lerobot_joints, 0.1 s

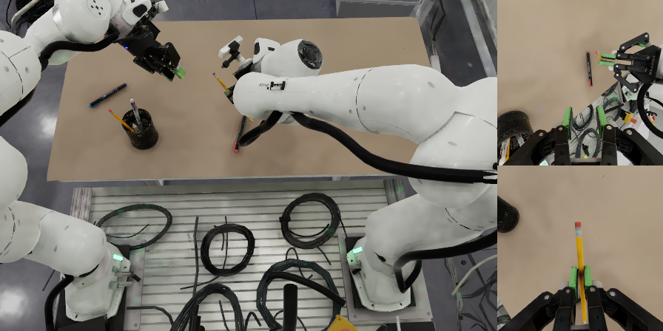R joints 10 -3 37 -139 50 169 -47, 427 10 120, 30 50 -81, 78 -62 -10, 6. L joints -20 -12 4 -129 -38 111 20, 421 153 209, -18 -56 -81, -27 -76 59, 32. Camera -227 -4 1049, 41 -3 -91, -3 -100 1
{"right_j1.pos": 10.1, "right_j2.pos": -3.3, "right_j3.pos": 37.2, "right_j4.pos": -139.5, "right_j5.pos": 50.1, "right_j6.pos": 168.8, "right_j7.pos": -47.5, "right_grip.pos": 8, "left_j1.pos": -19.8, "left_j2.pos": -12.2, "left_j3.pos": 4.1, "left_j4.pos": -128.8, "left_j5.pos": -38.0, "left_j6.pos": 110.6, "left_j7.pos": 19.8, "left_grip.pos": 40}

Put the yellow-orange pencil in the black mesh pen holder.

{"right_j1.pos": 12.0, "right_j2.pos": -3.4, "right_j3.pos": 35.6, "right_j4.pos": -138.0, "right_j5.pos": 60.8, "right_j6.pos": 167.6, "right_j7.pos": -62.0, "right_grip.pos": 0, "left_j1.pos": -20.5, "left_j2.pos": -8.7, "left_j3.pos": 4.4, "left_j4.pos": -126.0, "left_j5.pos": -40.6, "left_j6.pos": 109.9, "left_j7.pos": 21.0, "left_grip.pos": 41}
